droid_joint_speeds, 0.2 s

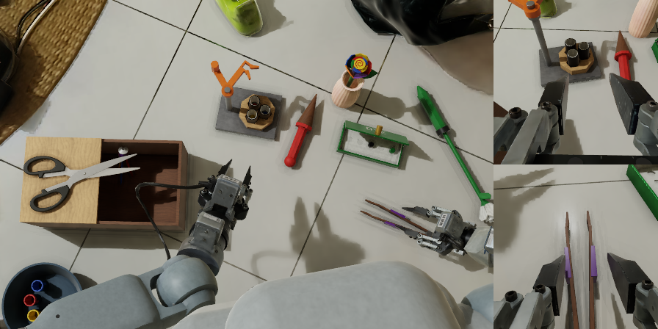R joints -65 29 -47 67 34 45 -7, 180 -292 35, 46 66 -59, 82 -57 0, 40. L joints 51 -41 52 -113 -44 3 -43, 322 32 185, 70 -40 -59, -50 -87 -1, 36. Camera 115 53 1435, 16 -3 -99, -17 -99 0

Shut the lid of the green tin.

[0.05, -0.55, 0.05, 0.95, 0.59, -0.84, -0.04, 0.61, 0.00, 0.00, 0.00, 0.00, 0.00, 0.00, 0.00, 0.65]
